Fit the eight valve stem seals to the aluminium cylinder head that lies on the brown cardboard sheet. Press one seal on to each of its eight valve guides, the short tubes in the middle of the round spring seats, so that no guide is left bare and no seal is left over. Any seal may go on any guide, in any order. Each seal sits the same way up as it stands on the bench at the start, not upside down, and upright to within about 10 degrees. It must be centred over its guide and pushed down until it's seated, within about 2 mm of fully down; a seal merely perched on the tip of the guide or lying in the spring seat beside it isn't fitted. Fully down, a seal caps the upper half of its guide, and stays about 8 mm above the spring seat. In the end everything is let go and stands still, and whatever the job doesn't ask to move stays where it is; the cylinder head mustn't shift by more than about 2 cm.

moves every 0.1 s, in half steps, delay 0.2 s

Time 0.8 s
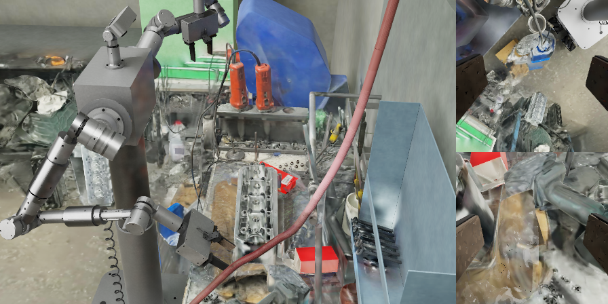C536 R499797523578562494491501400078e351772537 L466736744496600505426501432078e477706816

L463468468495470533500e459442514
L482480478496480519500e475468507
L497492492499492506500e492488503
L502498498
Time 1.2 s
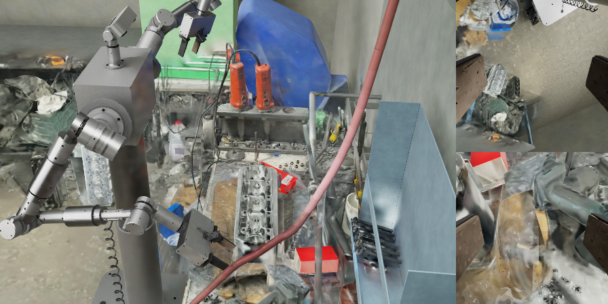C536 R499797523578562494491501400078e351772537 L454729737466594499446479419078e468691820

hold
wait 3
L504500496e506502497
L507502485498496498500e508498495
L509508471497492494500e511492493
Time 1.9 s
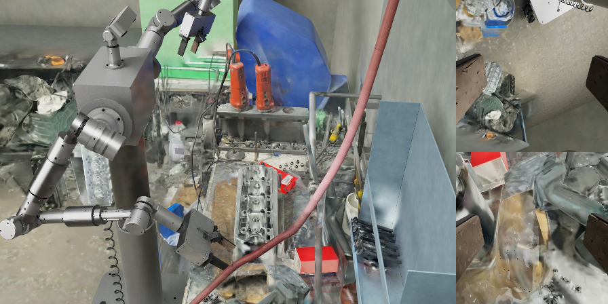C536 R499797523578562494491501400078e351772537 L454729736464593498448478417078e468689821

L514512456497488492500e517486488
L520512444493484491500e519484486
L523512433491480489500e520480484
L527514425491478489500e522474480
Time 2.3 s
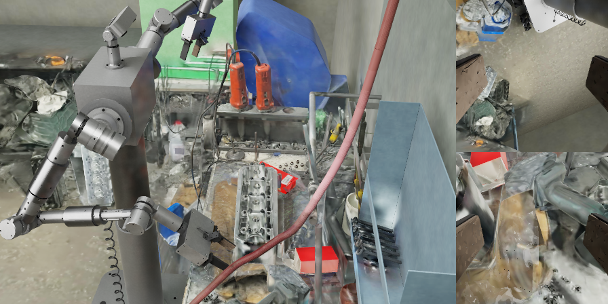C536 R499797523578562494491501400078e351772537 L457730728468594492454477414078e471687818

L532512414489476487500e524468475
L535508408484474485500e521464474
L536502404482474486500e517460474
L538496402480474486500e515454472
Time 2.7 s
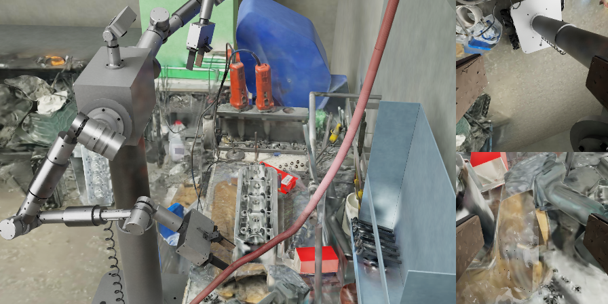C536 R499797523578562494491501400078e351772537 L462733713477596481467474409078e475683815

L540488399478474486500e511452471
L538480400475474488500e507450471
L536474400473474491500e499452474
L534466402471476491500e497450474
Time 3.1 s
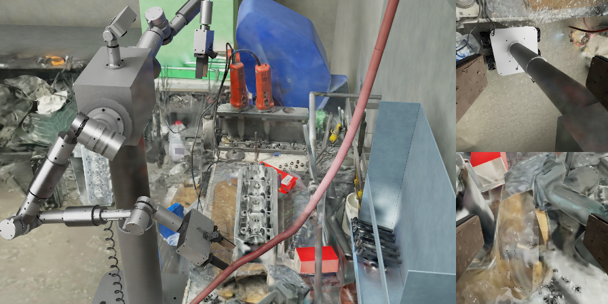C536 R499797523578562494491501400078e351772537 L470733692492593464485463408078e478673809

L529456407469480491500e490450477
L523448413469482495500e486452479
L518442420470486497500e482456482
L511438429470488499500e480460486
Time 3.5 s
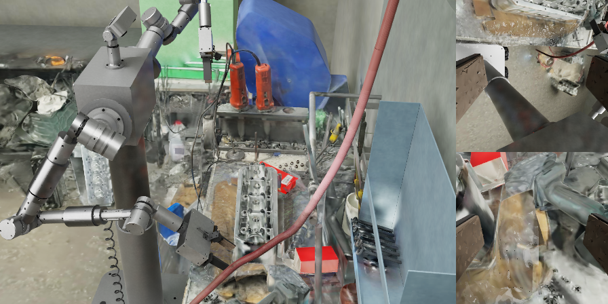C536 R499797523578562494491501400078e351772537 L477726670506583444499444417078e477663804

L504436435470490499500e477464488
L498438442472494499500e477466490
L493440452474496501500e477470492
L490444461478498502500e479476494
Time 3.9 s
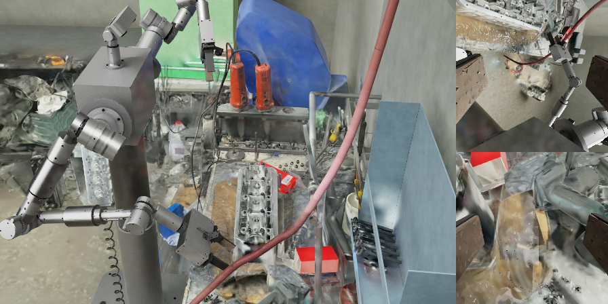C536 R499797523578562494491501400078e351772537 L480712653513566426508425435078e472653800

L489450469480500502500e481480496
L489460475484500502500e484484498
L492470483490500501500e490488497
L495482490e494494499
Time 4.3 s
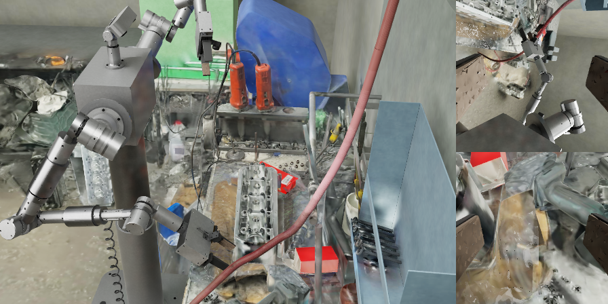C536 R499797523578562494491501400078e351772537 L478701645513553416512415448078e468649799

L498494496e498498500
hold
hold
hold
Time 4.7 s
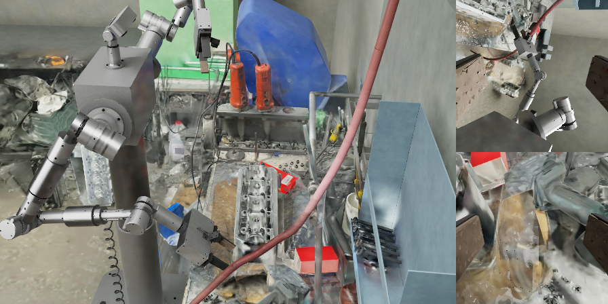C536 R499797523578562494491501400078e351772537 L477698643512551415512414451078e467647798

hold
L504498496e502498498
L514496482498502496500e504486483
L527494465499504490500e506470463
L539496450500506484500e510454443
L550502435502510478500e510444423
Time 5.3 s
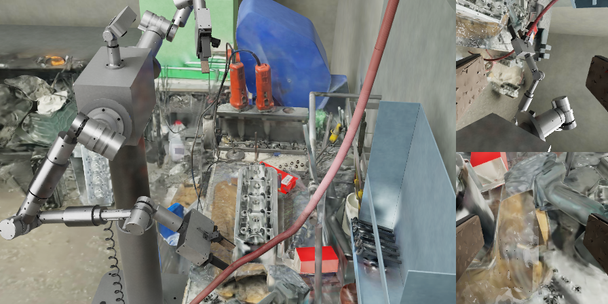C536 R499797523578562494491501400078e351772537 L479697640513549414509413451078e468645795

L559510426505512471500e510438402
L564522419509514467500e506438385
L566538415512520461500e501440367
L566554417516524456500e493448354
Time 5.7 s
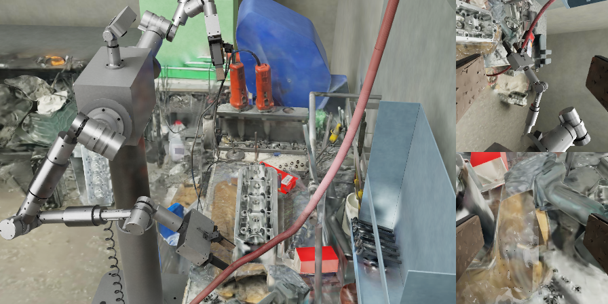C536 R499797523578562494491501400078e351772537 L491698626515548414489414450078e470633777

L563572423521528454500e488460344
L560590434528532455500e481472337
L555606452533538452500e473486334
L551616471539542452500e467502336
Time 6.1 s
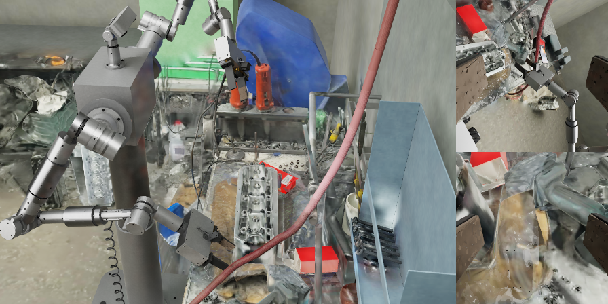C536 R499797523578562494491501400078e351772537 L504708610516552416457427446078e469624750

L549620491544544455500e464518343
L548620513546544459500e461530353
L547612531551542463500e458540366
L547598546551538469500e460546381
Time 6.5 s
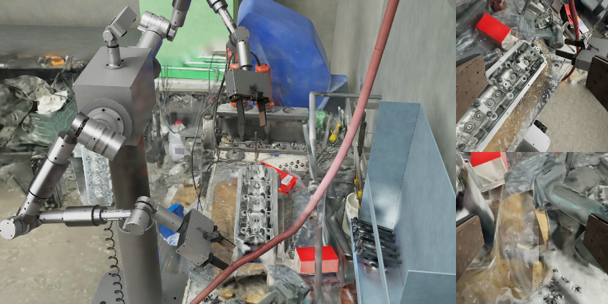C536 R499797523578562494491501400078e351772537 L517734604512572431417469453078e462625712

L546582554548534473500e462548399
L542564556544528477500e465548417
L535544551538522482500e471542437
L526528540527516487500e479532456
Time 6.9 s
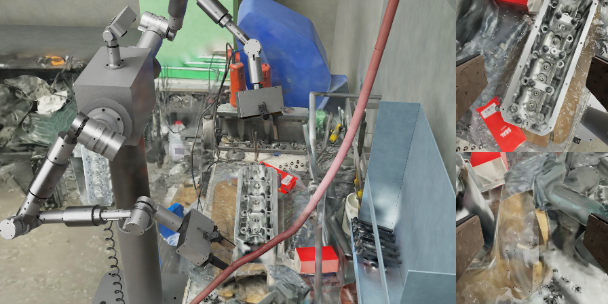C536 R499797523578562494491501400078e351772537 L527754614515589457404503473078e454633689

L514516523515508492500e489518475
L505506508506502497500e497508490
hold
hold
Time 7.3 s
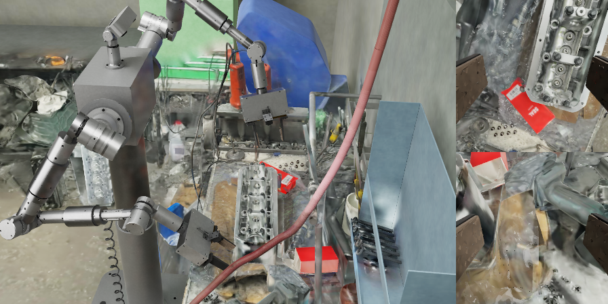C536 R499797523578562494491501400078e351772537 L531759621518594471402514484078e450639680

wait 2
L515520529506504501500e522506502
L550572601519510506500e578518512
L571632686532514515500e632540529
L563664741536518522500e655558541
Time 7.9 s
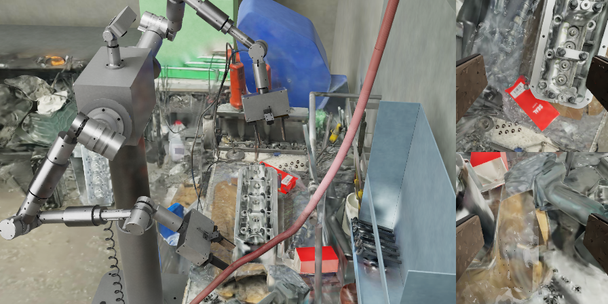C536 R499797523578562494491501400078e351772537 L535762626518595474402516489078e454641681

L534656738533518525500e637564546
L509606664522510518500e590548535
L498544564509502507500e536522514
L501506508
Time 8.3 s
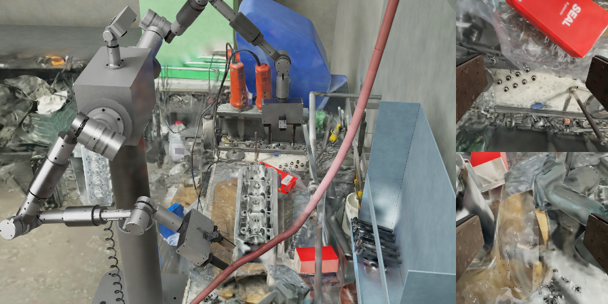C536 R499797523578562494491501400078e351772537 L546792673502600498400502504078e480651687

hold
hold
hold
R500500500500500500460 L500508502500500500460
R500500500500500500460 L502514504500500500460
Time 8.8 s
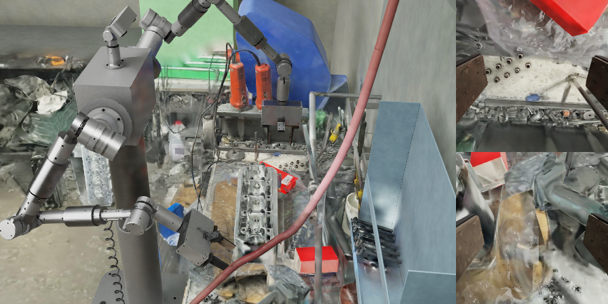C536 R499797523578562494491501400078e351772537 L545796677500600500400500505078e484653689

R500500500500500500461 L502514504500500500460
R500500500500500500476 L502514504500500500476
R500500500500500500492 L502510502500500502492
L502510502
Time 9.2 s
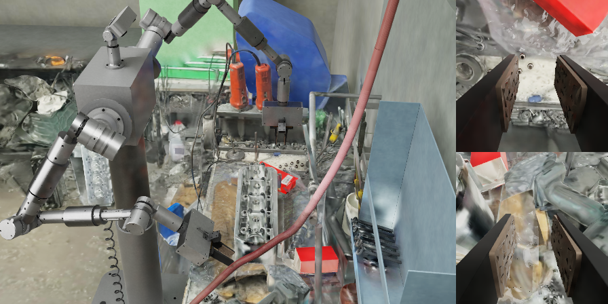C536 R499797523578562494491501400027e351772537 L546797677501600500400501505027e485654689

L502510502
L500510502
L502508502
L502508502
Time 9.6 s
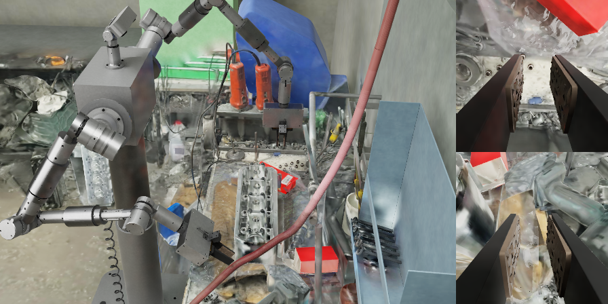C536 R499797523578562494491501400019e351772537 L547799678500600500400500504020e487656689

L500508502
L500506500
L500506500
L502506502
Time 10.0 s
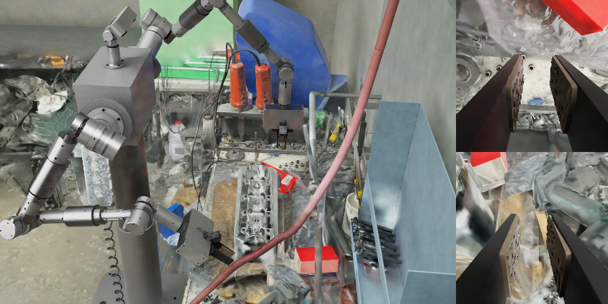C536 R499797523578562494491501400019e351772537 L547800678500600500400500504020e487657690

L502504502
L500504500
L500506500
L500506502
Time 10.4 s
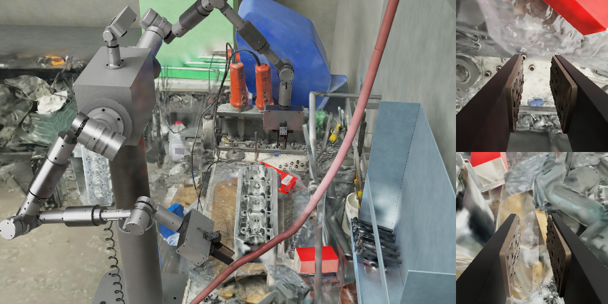C536 R499797523578562494491501400019e351772537 L547801678500600500400500504020e488657690

L500504502
L500504500
L502506500
L502506500
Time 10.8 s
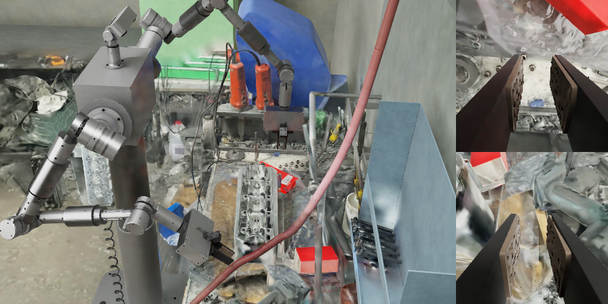C536 R499797523578562494491501400019e351772537 L547802679500600500400500504020e489658690

L500504502
L500504502
hold
hold
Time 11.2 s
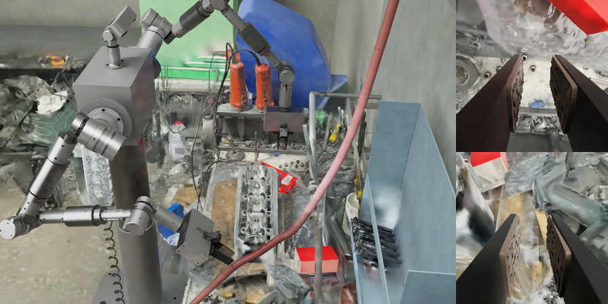C536 R499797523578562494491501400019e351772537 L548803679500600500400500504020e489659690

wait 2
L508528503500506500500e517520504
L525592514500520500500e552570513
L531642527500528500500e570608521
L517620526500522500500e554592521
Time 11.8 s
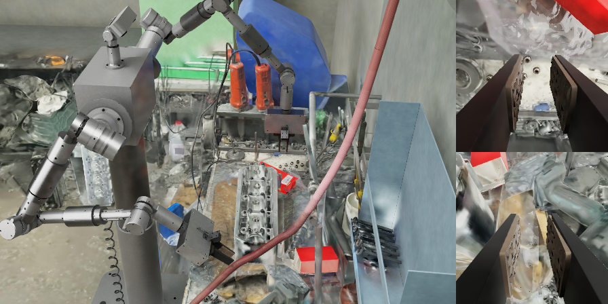C536 R499797523578562494491501400019e351772537 L549806678500600499400500507020e491661690

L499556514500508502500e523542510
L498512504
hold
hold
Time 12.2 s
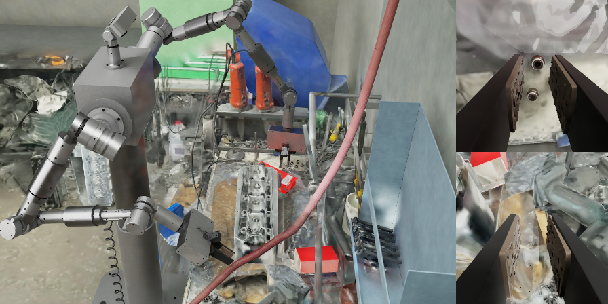C536 R499797523578562494491501400019e351772537 L553828684499600500402499522020e501678693

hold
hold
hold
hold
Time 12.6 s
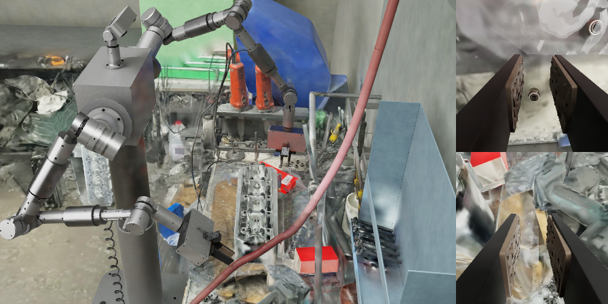C536 R499797523578562494491501400019e351772537 L553828683500600500402500522020e501678693

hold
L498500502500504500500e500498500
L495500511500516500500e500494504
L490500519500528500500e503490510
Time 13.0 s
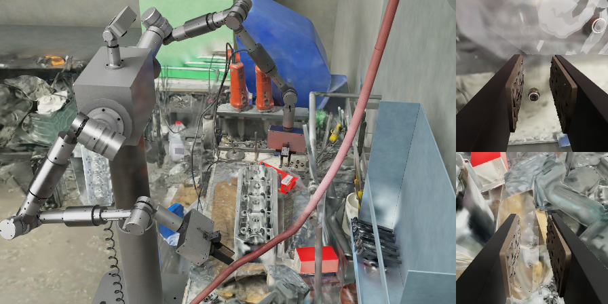C536 R499797523578562494491501400019e351772537 L553828683500600500403500522020e502677694

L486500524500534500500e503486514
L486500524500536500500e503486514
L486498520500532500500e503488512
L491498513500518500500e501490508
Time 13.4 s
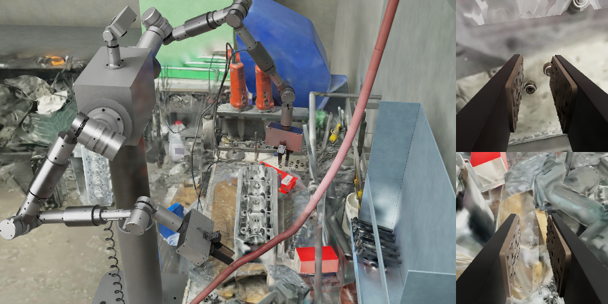C536 R499797523578562494491501400019e351772537 L551828687500600500410500543020e502676695

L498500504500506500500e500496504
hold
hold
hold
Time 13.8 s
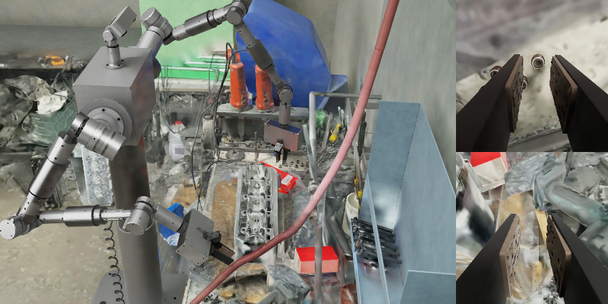C536 R499797523578562494491501400019e351772537 L550828689499600500415500553020e502674697

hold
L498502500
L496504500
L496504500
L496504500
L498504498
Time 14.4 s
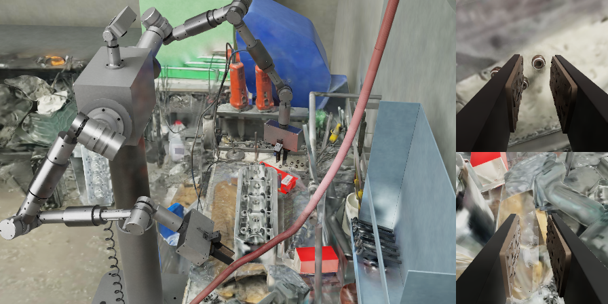C536 R499797523578562494491501400019e351772537 L549828689500600500416500554020e502674697

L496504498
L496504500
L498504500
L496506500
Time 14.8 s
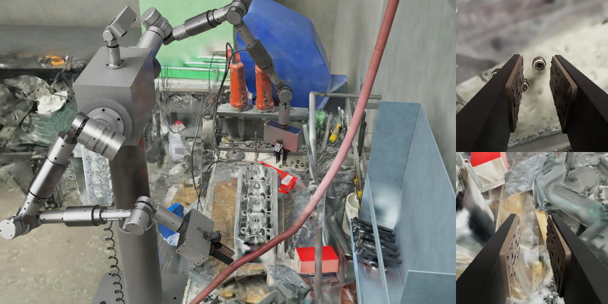C536 R499797523578562494491501400019e351772537 L549828689500600499416500554020e502674697

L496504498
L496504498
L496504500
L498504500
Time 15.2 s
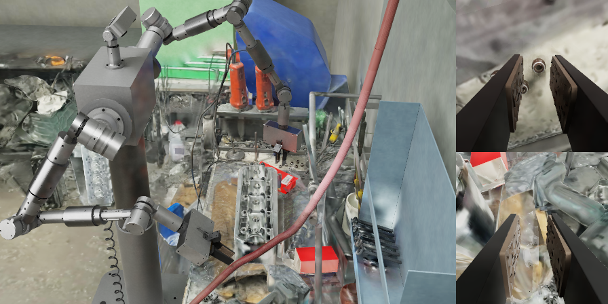C536 R499797523578562494491501400019e351772537 L549829689500600499416501554020e502675697

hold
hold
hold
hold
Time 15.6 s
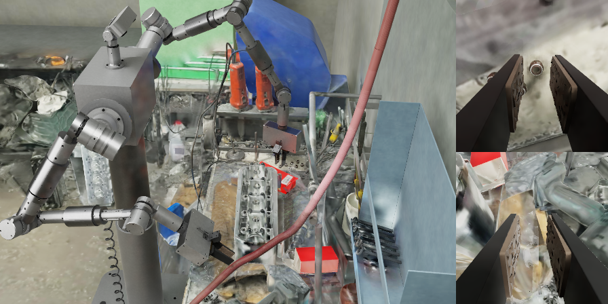C536 R499797523578562494491501400019e351772537 L549829689500600499416500554020e502675697

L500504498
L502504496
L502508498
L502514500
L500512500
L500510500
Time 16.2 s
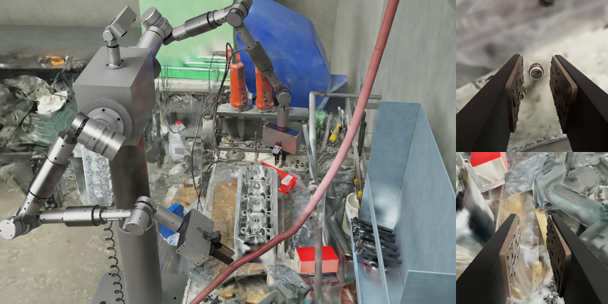C536 R499797523578562494491501400019e351772537 L548831688500600500416500554020e503676696

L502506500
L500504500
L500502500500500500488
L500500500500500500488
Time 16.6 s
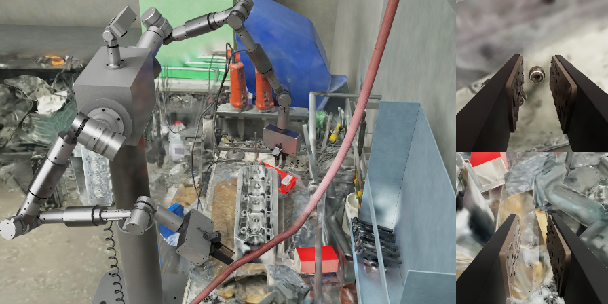C536 R499797523578562494491501400019e351772537 L548833688500600500416500554020e503678696

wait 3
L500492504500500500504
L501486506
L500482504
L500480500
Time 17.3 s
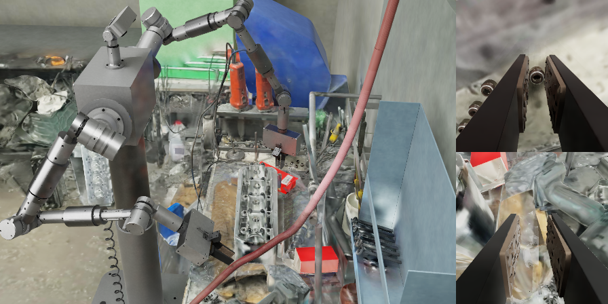C536 R499797523578562494491501400019e351772537 L548833689499600500416500554012e503678696

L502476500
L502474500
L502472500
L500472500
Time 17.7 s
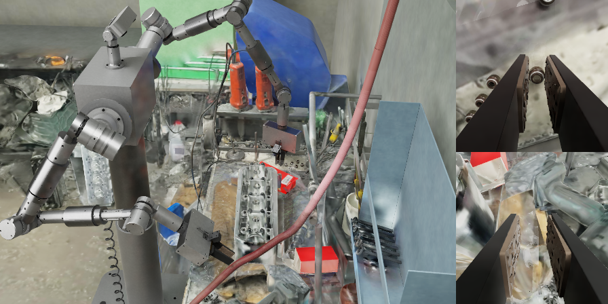C536 R499797523578562494491501400019e351772537 L548828688499600499416500554012e502674697

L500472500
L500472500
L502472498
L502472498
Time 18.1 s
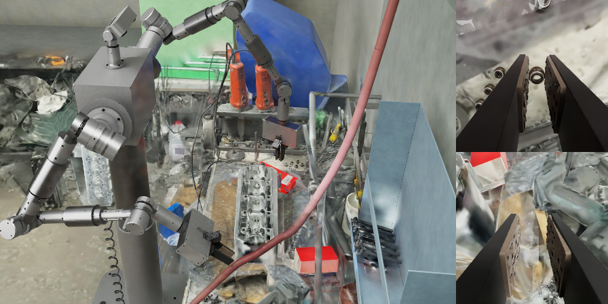C536 R499797523578562494491501400019e351772537 L548823688499600499416500554012e500669697

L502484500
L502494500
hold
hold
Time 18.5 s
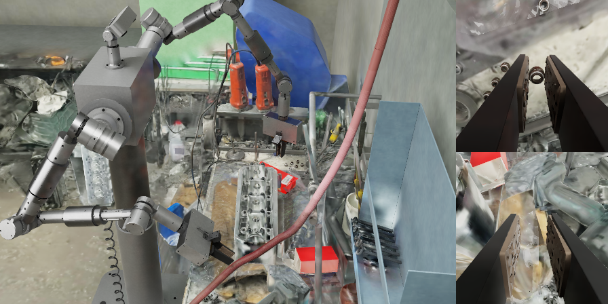C536 R499797523578562494491501400019e351772537 L548818688499600499416500554012e499666697

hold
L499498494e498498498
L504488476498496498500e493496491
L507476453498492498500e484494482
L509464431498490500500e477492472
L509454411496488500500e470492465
